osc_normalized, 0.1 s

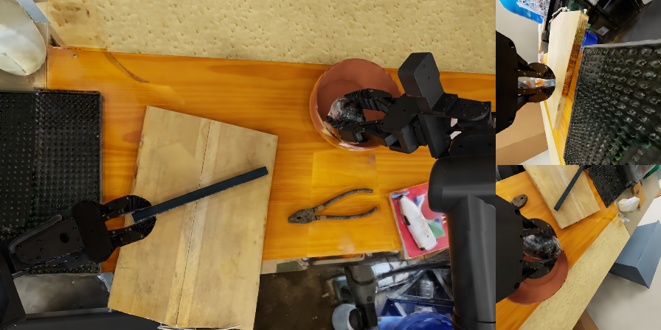R 556 -424 110, 37 38 -85, 71 -70 0, 49. L 393 -79 49, 24 -73 -64, 95 31 1, 16. Camera 330 4 858, 17 -31 -94, -7 -95 30

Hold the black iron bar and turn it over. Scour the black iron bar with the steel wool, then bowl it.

[0.060, -0.113, -0.031, 0.006, -0.001, -0.103, 0.83, 0.000, 0.000, 0.000, 0.001, -0.002, 0.004, 0.24]
